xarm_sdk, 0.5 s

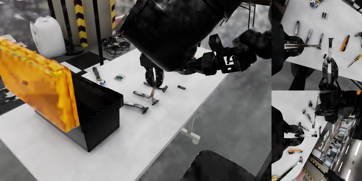R 307 -80 113, 91 16 -38, 31 -87 38, 15. L 325 79 107, 2 -25 -97, -94 -34 7, 12. Camera -36 663 544, 51 -65 -57, -79 -62 0
right.set_servo_cartesian([307.5, -80.4, 113.0, 135.1, -57.2, 59.5])
right.set_gripper_position(118)
left.set_servo_cartesian([325.2, 79.4, 107.0, 175.9, -14.0, -68.9])
left.set_gripper_position(95)

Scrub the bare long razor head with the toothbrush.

right.set_servo_cartesian([245.6, -69.6, 45.7, 177.1, -56.9, 2.3])
right.set_gripper_position(0)
left.set_servo_cartesian([264.7, 81.9, 25.6, 177.2, -6.6, -70.8])
left.set_gripper_position(0)
